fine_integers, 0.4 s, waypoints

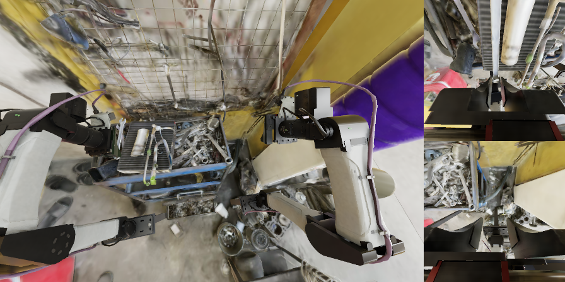R 231 -311 284, 51 -1 -86, -5 -100 -2, 59. L 277 293 211, 18 -14 -97, -10 -99 12, 21. Camera 50 -6 731, 40 -15 -90, -17 -98 8
23139,-31068,28420,-30245,756,-8336,5920,27718,29297,21076,29939,-1304,2752,2107

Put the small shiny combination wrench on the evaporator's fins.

23137,-31062,28400,-30252,740,-8336,5962,27480,29470,20076,29550,-2241,3341,1054
